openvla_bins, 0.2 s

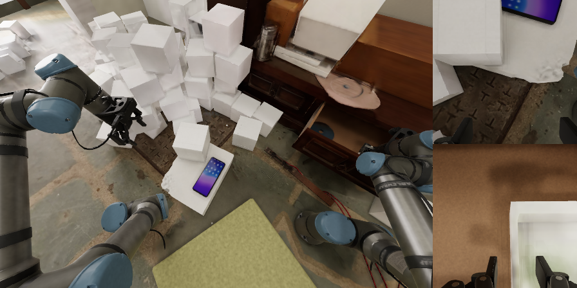R 713 62 741, 22 23 95, 78 54 -31, 43. L -307 -36 631, 28 50 82, -19 87 -46, 87. Camera 923, -3 -47 -88

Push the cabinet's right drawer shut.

128 124 121 127 128 128 128 128 128 128 128 128 128 255
